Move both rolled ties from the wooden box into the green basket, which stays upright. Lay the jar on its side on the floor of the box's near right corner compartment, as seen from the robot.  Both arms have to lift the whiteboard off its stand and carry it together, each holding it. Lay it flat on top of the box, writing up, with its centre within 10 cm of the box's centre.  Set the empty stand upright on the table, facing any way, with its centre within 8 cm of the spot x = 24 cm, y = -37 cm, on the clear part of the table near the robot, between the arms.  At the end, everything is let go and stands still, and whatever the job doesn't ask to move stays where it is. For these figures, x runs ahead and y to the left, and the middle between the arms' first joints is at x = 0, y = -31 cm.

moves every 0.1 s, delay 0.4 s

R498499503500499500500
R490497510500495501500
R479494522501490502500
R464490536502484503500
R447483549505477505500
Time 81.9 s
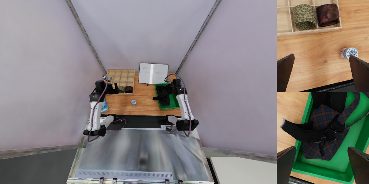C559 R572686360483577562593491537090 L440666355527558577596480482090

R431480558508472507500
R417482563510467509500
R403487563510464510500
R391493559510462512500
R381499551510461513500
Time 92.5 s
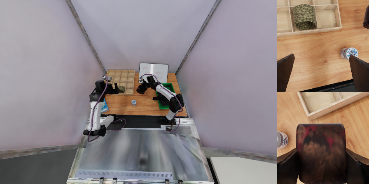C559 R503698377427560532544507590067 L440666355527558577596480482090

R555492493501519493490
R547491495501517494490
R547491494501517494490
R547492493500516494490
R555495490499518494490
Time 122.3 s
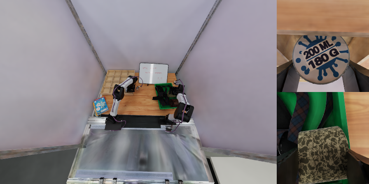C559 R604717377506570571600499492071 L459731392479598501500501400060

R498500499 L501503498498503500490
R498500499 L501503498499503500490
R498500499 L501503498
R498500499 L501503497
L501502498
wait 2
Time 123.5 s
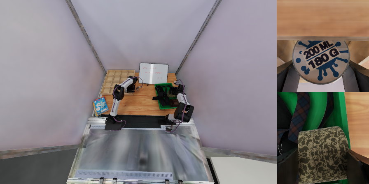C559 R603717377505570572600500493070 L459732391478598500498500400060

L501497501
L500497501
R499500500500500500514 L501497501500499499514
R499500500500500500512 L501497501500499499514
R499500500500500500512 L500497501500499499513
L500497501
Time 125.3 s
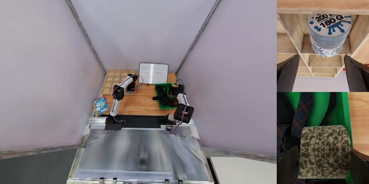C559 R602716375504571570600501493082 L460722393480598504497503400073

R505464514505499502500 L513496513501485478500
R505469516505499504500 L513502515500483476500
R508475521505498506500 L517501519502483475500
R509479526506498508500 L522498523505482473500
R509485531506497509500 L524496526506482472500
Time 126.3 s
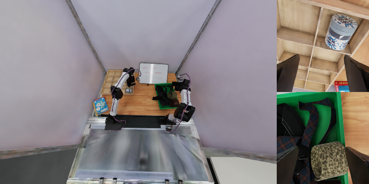C559 R603700382495566575599510498082 L468709401513598512521509403073

R511478543513495510500 L526469533513483468500
R511479543513495510500 L526467534514483468500
R512481543513496510500 L526467535514483467500
R511482543512496510500 L525467536514484467500
R510484543512496510500 L524465537514484467500
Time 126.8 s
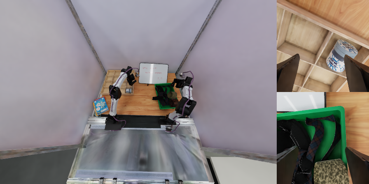C559 R606698393482559578597524503082 L474710408535591521541505409073

R511484544513496510500 L524462538515484467500
R512485543513496510500 L523460537515484467500
R512486543513496511500 L523458537515485467500
R512486544513496510500 L522455537516485467500
R512486543513496510500 L521453538517485467500
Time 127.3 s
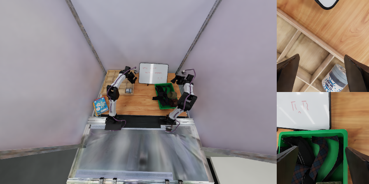C559 R608695407470548583592538511082 L482707416554575539560498420073

R511487542513496510500 L519454536517485467500
R510487542513496510500 L518452537517485467500
R508490540512496510500 L516454537518485467500
R506493539512496509500 L513457539518485468500
R501497537512496509500 L510465540518484468500
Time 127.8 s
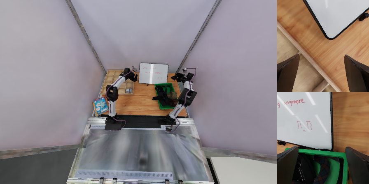C559 R610695420461536585585549518082 L488706424562557554572487432073

R497500537512496508500 L508473541517484469500
R495502534511496507500 L506485541515485470500
R492501531510497505500 L505494536512486472500
R492497525510497503500 L504493528510489477500
R493494520509498502500 L504488522510491479500
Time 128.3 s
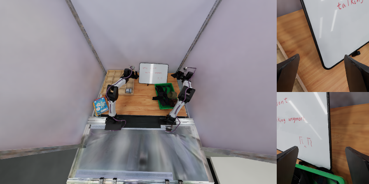C559 R612697432454522586577558526082 L493698435563529572578473443073

R496493518509499501500 L505483518511492482500
R499494516508500500500 L505483517511493483500
R499496515507500500500 L504486516510494485500
R499497514506500500500 L503485514509495487500
R498498514505500500500 L502482514510496487500
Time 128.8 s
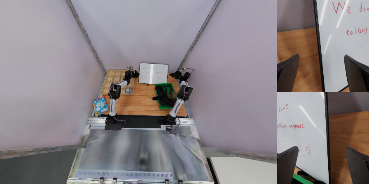C559 R610701439450513585570563532082 L495701446555508583578457454073

R498499515505500500500 L503477515511496487500
R498499514505500500500 L504476514511496487500
R499499513505500499500 L504478510510497489500
R500498510505500499500 L503480507508499491500
R501496509505500498500 L502479505508500493500
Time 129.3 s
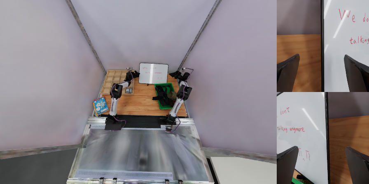C559 R609702441449510585569564534082 L495704449549502587577452458073

R501494509505500498500 L501480505508500494500
R501495509504501498500 L501481505507500495500
R501496509504501498500 L501482505507500495500
R501497509504501498500 L502482504507500495500
R501497509504501498500 L502482504507500495500
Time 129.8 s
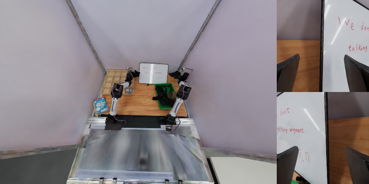C559 R608703442448508585568564535082 L496703451547497588575448459073

R501497509504501498500 L502483504507500495500
R501497509503501498500 L502483504507501495500
R501497509503501498500 L502483504507501495500
R501498507503501499500 L502483504507501495500
R502499506 L502483504507501495500
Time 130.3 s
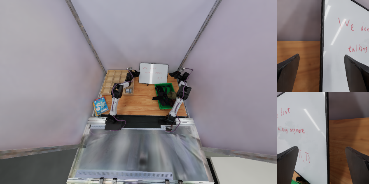C559 R608703442448508585568564535082 L496702451546497589575448459073

R502500506 L502483504507501495500
R502501506 L502483504507501495500
R502501505 L502484503506501496500
R502500505 L501488502505501497500
R502500505 L500492501503500498500
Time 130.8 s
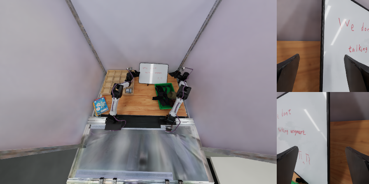C559 R608702443448507585568563537082 L496702451546497589575448459073

R502498505 L500495500
R502498505 L500497500
R502498504 L500498500
R502499504
R502499504
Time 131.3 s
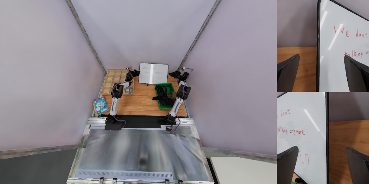C559 R608702443448507585568563537082 L496699452546491588573448457073

R502499504
R502499504
R502499504
R502499504
R501499504
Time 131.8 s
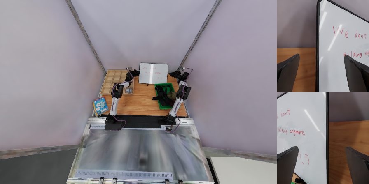C559 R608702443448507585568563537082 L496698452546490588573448456073

R501499503
R501499502
hold
hold
hold
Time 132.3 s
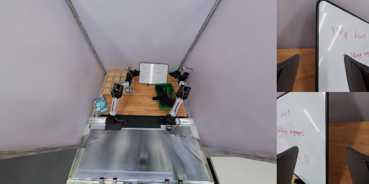C559 R608702444448506585568563537082 L496698452546490588573448456073

R495504505500500499484 L506505505500501500494
R490508510499500499484 L512509509500501500494
R484512513499500499487 L518513513500501500495
R481515514 L520516511
R483516511 L519515508
R488513509 L515513507
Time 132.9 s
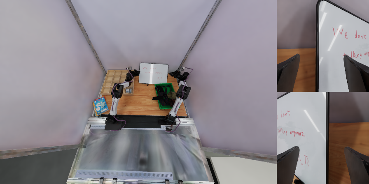C559 R608702445448506585569562538073 L497698453546489588573448456069

R494509507 L510510507
R496506506 L507509507
R497504506 L506510505
R496503505 L505510504497499501500
R495504505 L506510504497499501500
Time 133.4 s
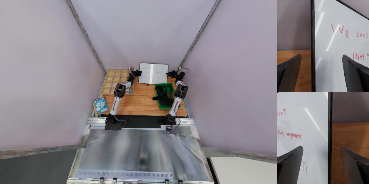C559 R600707449446507584568563538066 L504703457548488587571448453067

R495504504 L507509504
R495504504 L506508504
R497502503 L504507502
R499501502 L502507501
L501505501
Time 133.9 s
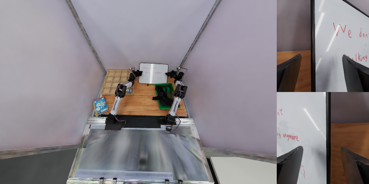C559 R598709451447508585568563537066 L506705459547487587572448454067

R502499501 L501504501
R502499501 L501504501
L501504500
L501504500
L501504500
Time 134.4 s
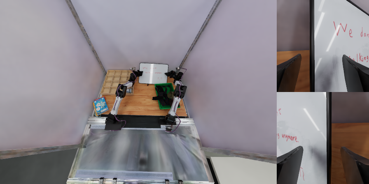C559 R597710451447508585568563537066 L507706460547488587572448454067

L501503500
L500502500
L500502500
hold
L500502500
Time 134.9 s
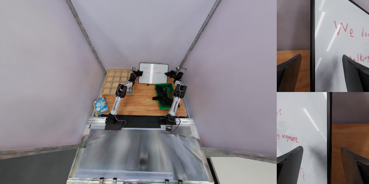C559 R597709452448507585569562537066 L507706460547489588572448455067

hold
hold
hold
hold
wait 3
L500498500
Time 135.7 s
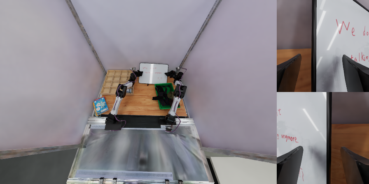C559 R597709452448507585569562537066 L507707460547490588572447456067

L500498500
hold
L500498500
hold
R500500500500499501460 L500498500501500500460
R500500500500499501460 L500498500501500500460
R499500500500499501460 L500498500501500500460
R497499499500499500469 L497504502500498503462
R498498498500499500469 L496504502500498504463
R499498498500499500469 L497504502500498504463
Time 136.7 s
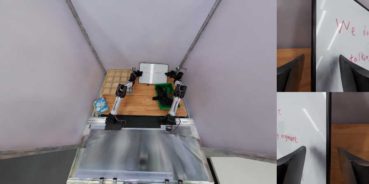C559 R598710452448507585569562537043 L508707459547490587571446455047

R497490501 L497497502500498503490
R496482503501498500490 L498489502500497503490
R495471506501497500490 L498478502500496503490
R493460509502496499490 L499467502501495504490
R488451509503496499490 L493456502502495504490
R482442508504496499490 L487444501503495505490
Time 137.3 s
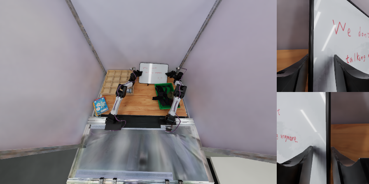C559 R598710452448508585569563536031 L508706459548489587570445455038

R469437504505497499490 L475437499505496505490
R457434501505497498490 L464433498506496506490
R446438497505498498490 L454439497506497505490
R453440496506498497490 L464445495507498504490
R451437493507499496490 L462445494509499503490
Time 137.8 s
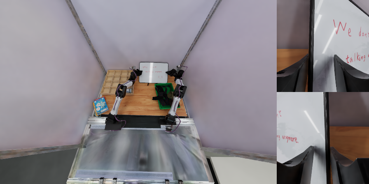C559 R598705455446511584567566535029 L508703460546493589570441459038

R460442492508499496490 L468449494509499503490
R457450488506500496490 L463457492508499503490
R449453486505500496490 L456460492506500503490
R447455485505500497490 L455462491506500503490
R443455486505500497490 L453462491506501504490
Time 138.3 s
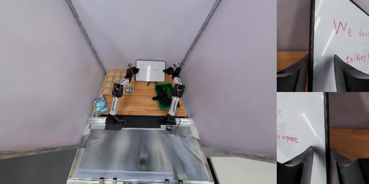C559 R585698456445513583565568532029 L494694460545499589572441463038

R442454486505500497490 L452461491506501504490
R446455486505500497490 L453463492506500503490
R447458486504501496490 L454466491506501503490
R447461485503501496490 L454469492505501503490
R448463485503501497490 L455471492504501503490
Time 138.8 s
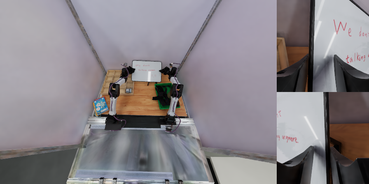C559 R571698454446518582566570528029 L481694459546504589571439466038

R446465485502500497490 L454472492504501504490
R445466484502500497490 L454472492504501504490
R448465484502500497490 L455472492504502504490
R447465484501501498490 L455470492505502504490
R447463484501501498490 L455468492505502504490
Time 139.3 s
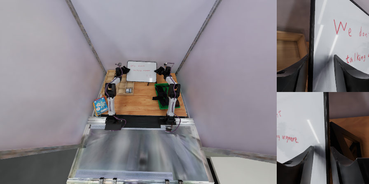C559 R553698451447524581567571522029 L463695458547510588570435470038

R449462485502501498490 L457465494506502505490
R449461486502501498490 L457465495506503505490
R449460488502501499490 L458463497506503505490
R452462490503501499490 L461465499507503505490
R452473490500501499490 L461476499504503505490
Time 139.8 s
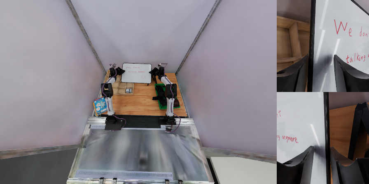C559 R535701448448533579568572514029 L445701456548519586569431477038

R453486490497501499490 L461489498501503505490
R455496491495500499490 L464499498499503505490
R454507492493500500490 L462510498497502506490
R453513491491500500490 L462516497495502506490
R455512491491500500490 L464515497495503506490
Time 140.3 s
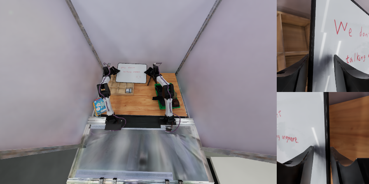C559 R519697446449537578568572510029 L428697454549523584569430480038

R455511491491500500490 L463513497495503506490
R454510490491500501490 L463512496495503506490
R460507490493500501490 L469509496497503506490
R466512490494500501490 L474514496497503506490
R471517490494500500490 L479519496498503506490
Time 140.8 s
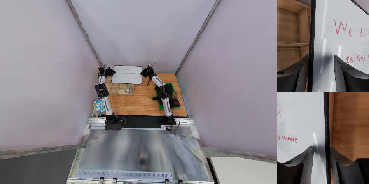C559 R504704444449546573568573501029 L413705453548533581569429488038

R479519492496500500490 L486520499500503506490
R484518494 L490519500502503506490
R489512495500500501490 L494511502504503506490
R491508497 L496505504506504506490
R491507498 L496504504506503507490
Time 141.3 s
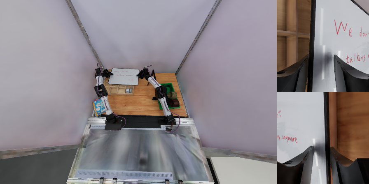C559 R492715443448553567567574493029 L401715451548544576570429497038

R491507498 L495504504507503506490
R491505499503500501490 L495503505507503506490
R492504499503500501490 L495503505507503506490
R492505499 L495504504506503506490
R493506498 L495505504506503506490
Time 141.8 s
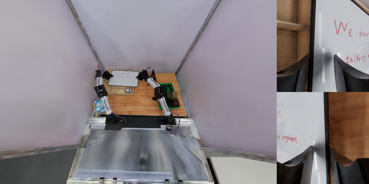C559 R491721442448555565566574490029 L400721450548546575570429499038

R493505499 L494504504507503506490
R493502499503499501490 L494501504507503506490
R493499499503499500490 L494499504507503506490
R494497499503499500490 L495497504507503505490
R494496498 L495497504507503505490
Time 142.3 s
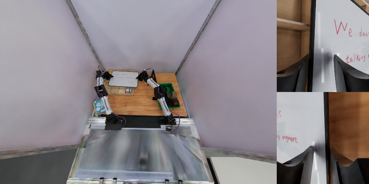C559 R490726442448555565566575489029 L400725450547547574571430499038

R494496498 L495497503507503505490
R494496498 L495498503507503505490
R494496498 L495497503507503505490
R494496498 L495497503507503505490
R494496498 L495497503507503505490
R495496498 L495498503506503505490
R495496498 L496498503506503505490
R496496498 L497498503506503505490
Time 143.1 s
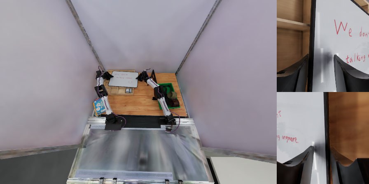C559 R490726442448555565565575490029 L400725451547547575571430499038

R497495498 L498498503505503505490
R498496498 L498498503505503505490
R498495498 L498498503505503505490
R498496498 L498498503505503505490
R498495499 L498498503505503505490
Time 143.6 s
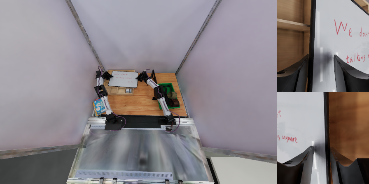C559 R489727442447554566565575490029 L399725451547547575572430498038

R498496499 L498498503505503504490
R498495499 L498498503505503504490
R498495498 L498498503505503504490
R498496499 L499498503505503504490
R499495499 L499498503505503504490
R499496499 L499498503505503504490
R499495499 L499498503505503504490
R499495499 L499498503505503504490
R499496499 L499498503505503504490
R499495499501499499529 L499498503504503504520
R499495499501499499529 L499498502504502504520
R499495499501499499528 L499498502504502504519
R501496499 L503499498497498495500
R505496501 L506502494491496490500
R507497502 L508504491488495487500
R508497502 L509505490487494486500
R513492502 L507502491487493485500
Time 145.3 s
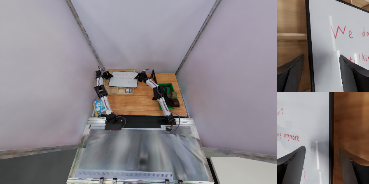C559 R487726441447553566566574493057 L397724454546543578580442484057

R518487501 L506499491487492485500
R524478498499501500500 L504497491486492485500
R527468494499500498500 L502494491486491484500
R529449491502499496500 L500490492486490484500
R529435490505499494500 L499491491485489484500
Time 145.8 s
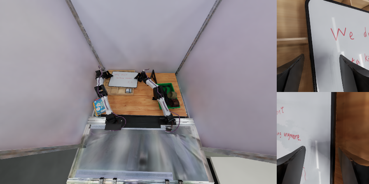C559 R487727441447553566567574494057 L396723454546541579582446481057

R526444488503499494500 L500496490484489483500
R525451484502498491500 L501497489483489482500
R526462481500498488500 L502497489482488482500
R526475480498498488500 L502496489483488482500
R536476482499498486500 L503494489483488482500
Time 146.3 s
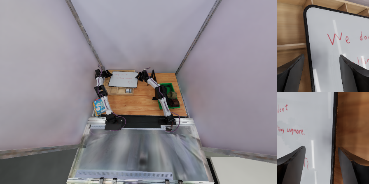C559 R492714438448553567570571499057 L395718456544539581583448480057

R544474483500497484500 L503494487482488481500
R543479486500498486500 L504493487483488481500
R552484491500498486500 L505488488484488482500
R557490494500498485500 L506488487484488482500
R560496494500498484500 L507483487485488482500
